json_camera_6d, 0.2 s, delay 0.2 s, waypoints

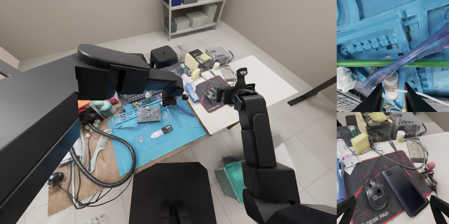R 282 -106 525, 6 -47 88, 99 -10 -12, 99. L -24 -53 655, -37 38 85, 7 92 -38, 29. Base. Camera 565, 0 -48 -87
{"right": {"position": [0.282, -0.106, 0.525], "rotation": [-0.145, -0.875, -0.462, 0.988, -0.098, -0.123], "gripper": 0.099}, "left": {"position": [-0.024, -0.053, 0.655], "rotation": [0.926, 0.083, 0.368, 0.069, 0.921, -0.384], "gripper": 0.029}, "base": [0.000, 0.000, 0.000]}

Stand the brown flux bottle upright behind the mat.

{"right": {"position": [0.282, -0.107, 0.525], "rotation": [-0.145, -0.875, -0.461, 0.988, -0.099, -0.122], "gripper": 0.099}, "left": {"position": [-0.022, -0.055, 0.655], "rotation": [0.926, 0.082, 0.368, 0.070, 0.922, -0.381], "gripper": 0.030}, "base": [0.000, 0.000, 0.001]}
